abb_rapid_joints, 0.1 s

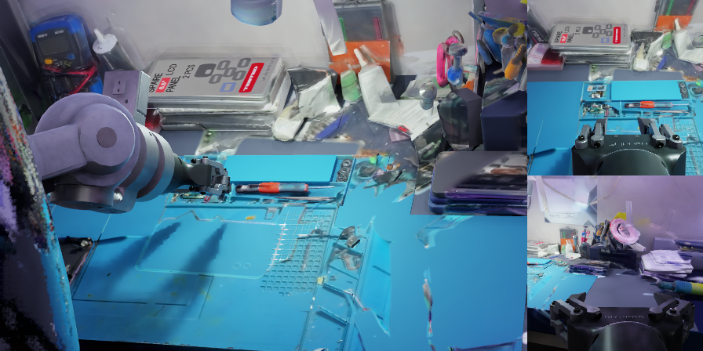R joints -105 71 31 128 13 -15 -1, 424 -217 115, 95 16 -27, 17 -99 1, 102. L joints -11 -39 71 -84 -116 23 -37, 676 268 60, 62 -1 -79, -1 -100 0, 48. Camera -114 -196 852, 67 33 -66, 24 -94 -23
T_ROB_R: MoveAbsJ [-104.7,71.3,31.0,127.6,13.5,-14.5,-1.2], vmax, fine, tool0;
T_ROB_R: g_MoveTo 101.8;
T_ROB_L: MoveAbsJ [-10.6,-38.9,71.1,-84.0,-115.6,22.7,-37.2], vmax, fine, tool0;
T_ROB_L: g_MoveTo 48.5;

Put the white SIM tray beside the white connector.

Stop;
